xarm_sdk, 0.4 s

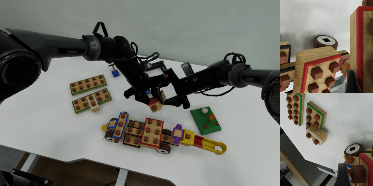R 371 -22 142, -6 76 -65, -47 -59 -66, 53. L 328 -11 162, -14 -60 -79, 21 -80 56, 31. Camera 21 -22 643, 56 12 -82, 21 -98 0
right.set_servo_cartesian([370.8, -21.6, 142.1, -134.6, 23.1, -16.6])
right.set_gripper_position(449)
left.set_servo_cartesian([328.1, -10.7, 161.9, 144.5, 13.8, 4.8])
left.set_gripper_position(266)

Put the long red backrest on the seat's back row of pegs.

right.set_servo_cartesian([370.2, -84.3, 171.0, -134.7, 22.7, -16.6])
right.set_gripper_position(448)
left.set_servo_cartesian([304.2, -15.8, 168.1, 153.4, 4.6, 5.3])
left.set_gripper_position(0)
